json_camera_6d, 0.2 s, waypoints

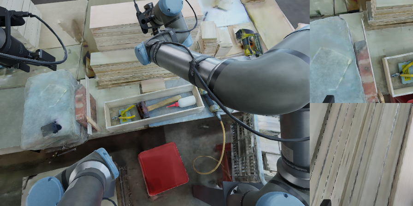R -28 -400 825, -30 -22 93, -36 -87 -32, 88. L -382 -116 550, 2 17 98, 100 -5 -1, 87. Camera 938, -3 -43 -90
{"right": {"position": [-0.028, -0.400, 0.825], "rotation": [-0.883, 0.434, -0.178, -0.364, -0.874, -0.323], "gripper": 0.088}, "left": {"position": [-0.382, -0.116, 0.550], "rotation": [-0.049, -0.984, 0.173, 0.999, -0.052, -0.010], "gripper": 0.087}}

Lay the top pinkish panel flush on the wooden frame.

{"right": {"position": [-0.026, -0.387, 0.825], "rotation": [-0.884, 0.433, -0.178, -0.365, -0.875, -0.318], "gripper": 0.088}, "left": {"position": [-0.382, -0.116, 0.549], "rotation": [-0.048, -0.984, 0.172, 0.999, -0.051, -0.011], "gripper": 0.088}}
